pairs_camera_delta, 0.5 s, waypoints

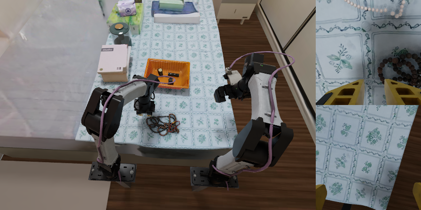R 321 -37 778, -7 26 96, 98 -17 12, 94. L -67 47 893, -4 54 84, 100 6 1, 22. Camera 843, 0 -52 -85

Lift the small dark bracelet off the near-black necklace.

R: position x=+0 y=+0 z=+0 grip=+1 | L: position x=+9 y=+21 z=-18 rotation rx=+0.3 ry=-9.1 rz=-17.8 grip=+1
